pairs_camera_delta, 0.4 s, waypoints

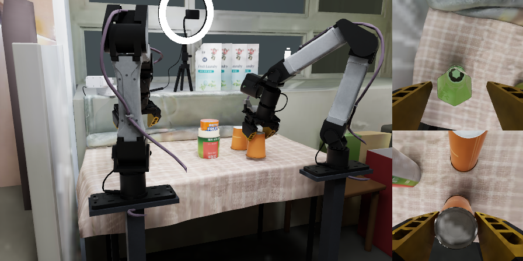R 215 23 1147, -17 82 54, 91 -8 40, 57. L -204 -18 1090, -21 81 55, 85 -13 52, 93. Camera 353, 0 -98 -22

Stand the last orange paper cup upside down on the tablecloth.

R: position x=+6 y=+10 z=+0 rotation rx=-0.8 ry=+1.3 rz=-1.4 grip=-2 | L: position x=-4 y=+26 z=+0 rotation rx=-1.2 ry=-0.8 rz=+0.0 grip=+1
